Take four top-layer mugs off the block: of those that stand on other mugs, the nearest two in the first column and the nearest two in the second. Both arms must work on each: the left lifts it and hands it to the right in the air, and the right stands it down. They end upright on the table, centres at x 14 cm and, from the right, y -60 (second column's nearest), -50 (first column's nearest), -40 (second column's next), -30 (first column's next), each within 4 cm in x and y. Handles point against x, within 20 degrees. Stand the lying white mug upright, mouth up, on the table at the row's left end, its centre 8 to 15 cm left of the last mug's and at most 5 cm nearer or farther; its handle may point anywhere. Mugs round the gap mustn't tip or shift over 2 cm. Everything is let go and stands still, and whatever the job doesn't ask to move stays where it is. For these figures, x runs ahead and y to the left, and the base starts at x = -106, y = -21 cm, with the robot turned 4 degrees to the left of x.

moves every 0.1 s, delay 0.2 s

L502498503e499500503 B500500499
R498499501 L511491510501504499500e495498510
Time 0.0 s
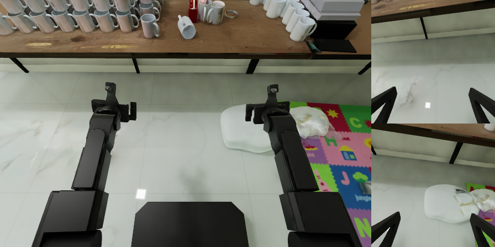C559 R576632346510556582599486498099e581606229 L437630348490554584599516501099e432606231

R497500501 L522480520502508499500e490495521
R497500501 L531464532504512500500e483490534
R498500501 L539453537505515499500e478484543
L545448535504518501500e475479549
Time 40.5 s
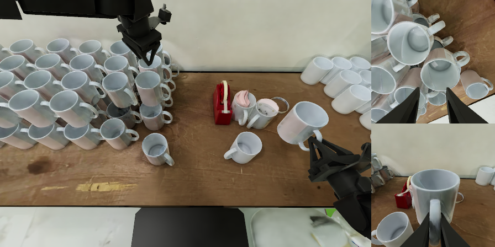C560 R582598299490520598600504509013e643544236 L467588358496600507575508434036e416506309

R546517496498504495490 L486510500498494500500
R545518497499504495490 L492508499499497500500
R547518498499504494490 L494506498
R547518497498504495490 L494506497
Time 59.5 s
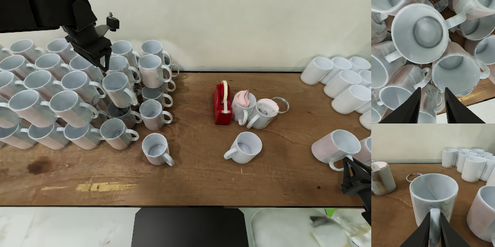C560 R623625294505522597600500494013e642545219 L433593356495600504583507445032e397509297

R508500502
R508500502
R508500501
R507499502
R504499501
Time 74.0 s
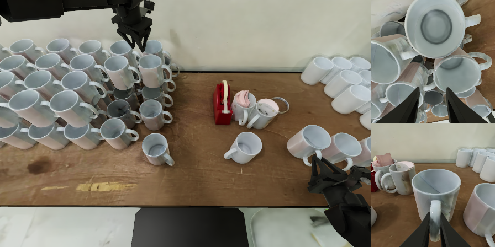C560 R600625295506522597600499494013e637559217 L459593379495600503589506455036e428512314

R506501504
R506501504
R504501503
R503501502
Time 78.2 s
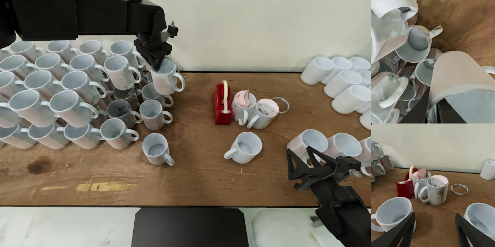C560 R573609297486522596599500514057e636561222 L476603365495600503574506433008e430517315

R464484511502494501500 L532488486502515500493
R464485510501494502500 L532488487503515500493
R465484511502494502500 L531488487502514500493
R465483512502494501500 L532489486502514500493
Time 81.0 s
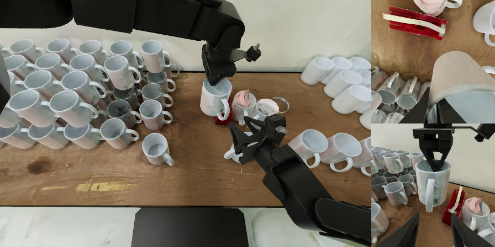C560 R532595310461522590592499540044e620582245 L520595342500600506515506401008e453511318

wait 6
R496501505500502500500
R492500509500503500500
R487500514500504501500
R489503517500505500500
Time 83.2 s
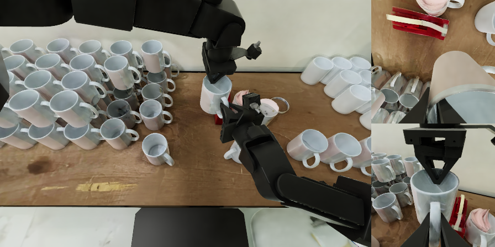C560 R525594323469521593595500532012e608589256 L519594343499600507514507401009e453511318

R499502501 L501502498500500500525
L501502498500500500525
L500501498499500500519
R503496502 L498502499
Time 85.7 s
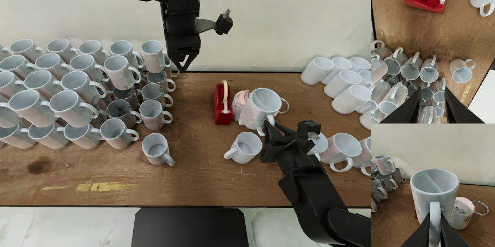C560 R555597309490520597599501510012e624580234 L496575338501600505516505401032e429494311

R530507481498506499490 L497501501
R531507482499506499490 L497501501
R527512484498505499490 L498500501
R522518486498504499490
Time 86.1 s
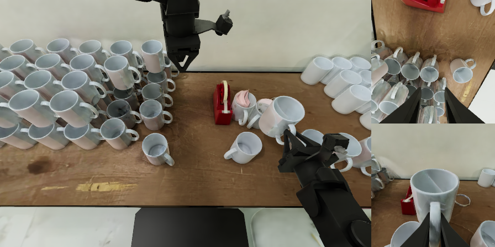C560 R568598303500519598600501500012e629574226 L496576338500600506515506401032e429494311

R514527490498503498490
R511537493497503497490
R507543495497502498490
R505543494497502498490
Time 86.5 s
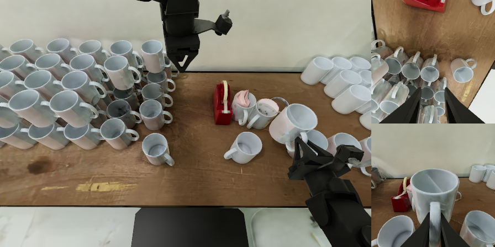C560 R575603300504518598600500496012e630571219 L496576339500600506515506401032e429494311

R504534494496502498490
R505529494496502498490
R503524495
R502524495
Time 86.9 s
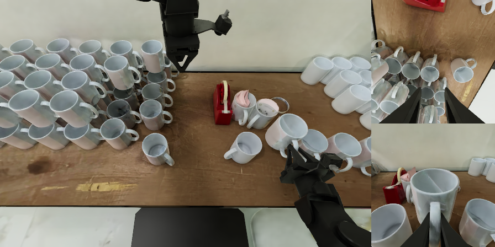C560 R575614300506520598600500494012e628574217 L496576339500600506515506401032e429494311

R503522495
R503518495
R503516494
R502516494
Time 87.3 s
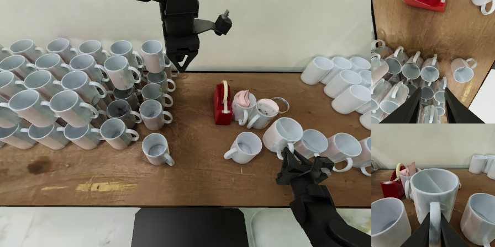C560 R576619300506520598600499494012e626577217 L496576339500600506515506401032e429494311

R502517495
R502517495
R502515494
R502512494
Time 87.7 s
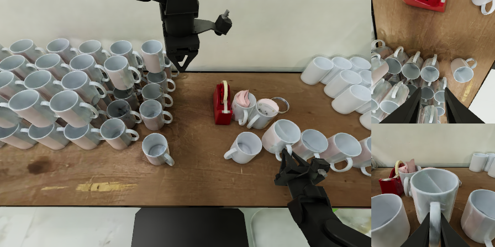C560 R576622300506520598600499494012e626577216 L496576339500600506515506401032e429494311

R502510494
R502509494
R501509494
R501509495
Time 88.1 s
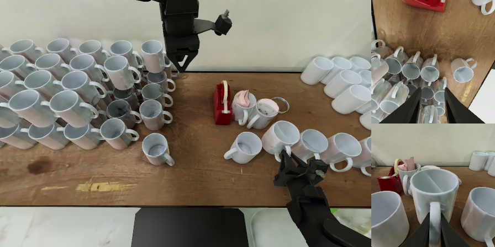C560 R576623299506520598600499494012e625578216 L496576339500600506515506401032e429494311

R501506496
R500504497
R500503497
R500502499
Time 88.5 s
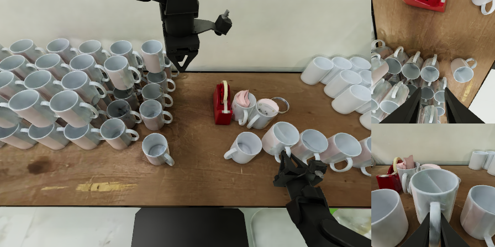C560 R576624299507521598600499493012e625578216 L496576339500600506515506401032e429494311

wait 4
R501505499501501500490
R503509499
R506515499501501500490
R509516500502501499490
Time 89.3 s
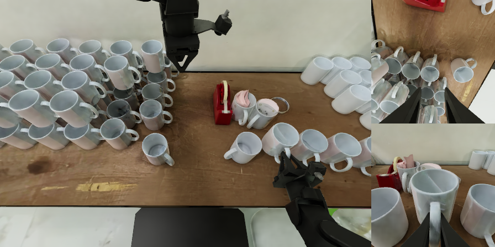C560 R576626298507520598600499493012e624579215 L496576339500600506515506401032e429494311

R509516500
R507515500501501499490
R505509501
R504507501
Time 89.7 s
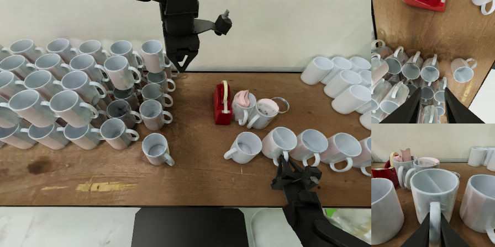C560 R578632298507518598600500493012e623581214 L496576339500600506515506401032e429494311

R502502501
R501500502
R501498502501501500540
R502498502501501500540
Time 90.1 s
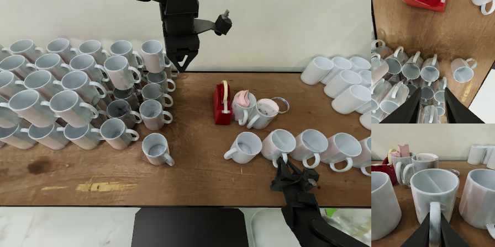C560 R579634298508518598600499492012e622581214 L496576339500600506515506401032e429494311

R500500502500500500539
R500501501500500500518
R500501500500500500505
hold
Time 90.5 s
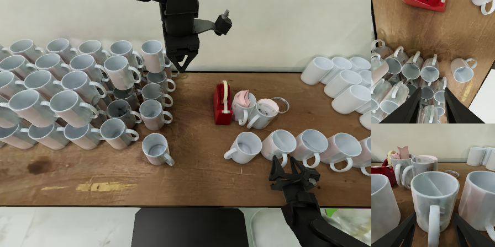C560 R579633298508517598600499492057e622581214 L496576339500600506515506401032e429494311

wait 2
R499496494
R498491487
R497485479
R497482474
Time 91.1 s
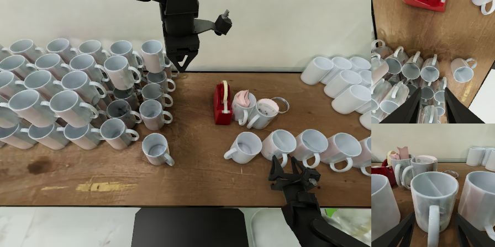C560 R578632297509517598600500491057e622581212 L496576339500600506515506401032e429494311

R498478474
R499477475
R499478476
R499479478
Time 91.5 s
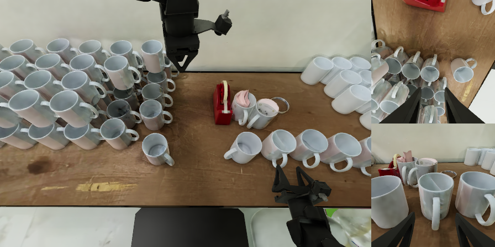C560 R577626286509518598600500491057e624577207 L496576339500600506515506401032e429494311

R499483482
R499486486
R500491493
R501495497
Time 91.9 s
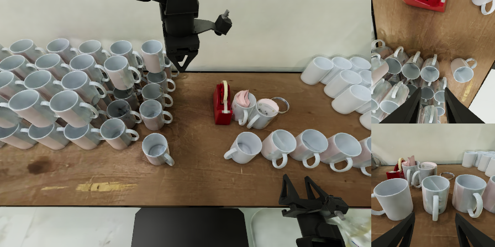C560 R576621279509518598600501491057e626573203 L496576339500600506515506401032e429494311

R502497500
R502497500
R502497500
R502497500
R501498499
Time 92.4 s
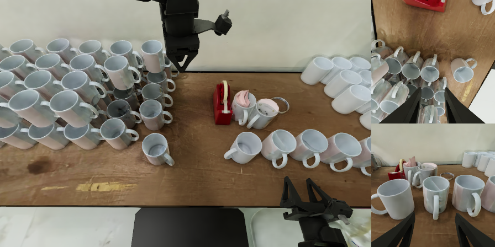C560 R576619278509518598600501491057e626572202 L496576339500600506515506401032e429494311

hold
hold
hold
hold
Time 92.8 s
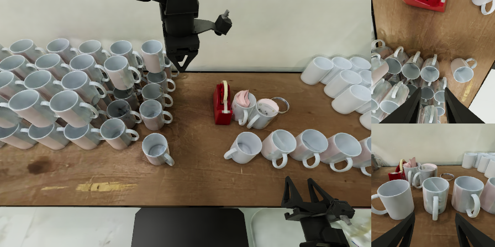C560 R576619278508518598600501491057e626571202 L496576339500600506515506401032e429494311

hold
hold
hold
hold
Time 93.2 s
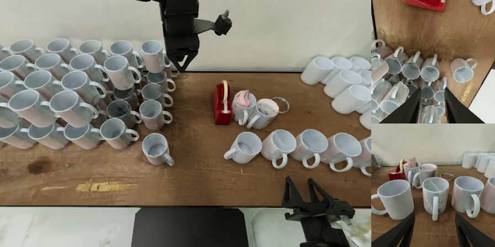C560 R576619278508518598600500491057e626571202 L496576339500600506515506401032e429494311

hold
hold
hold
hold
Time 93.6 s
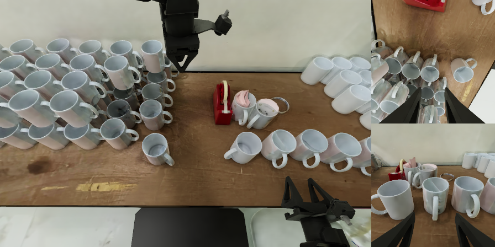C560 R576619278508518598600500491057e626571202 L496576339500600506515506401032e429494311

hold
hold
hold
hold
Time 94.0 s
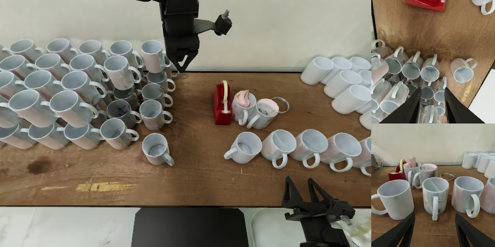C560 R576619278508518598600500491057e627571202 L496576339500600506515506401032e429494311

done
